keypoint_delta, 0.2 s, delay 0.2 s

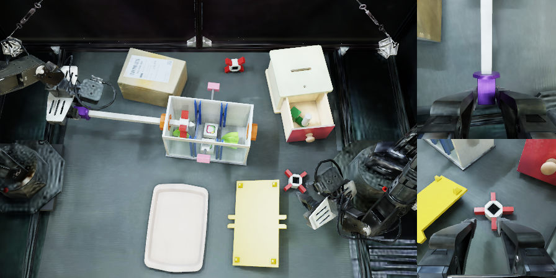R 255 1015 264, -48 67 56, 79 6 61, 29. L -343 957 464, 17 98 -2, -12 0 -99, 24. Camera 1066, 0 93 37, 100 0 0

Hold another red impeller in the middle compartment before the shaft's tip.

R504509507500497507507492513 L500500500503500523497500476
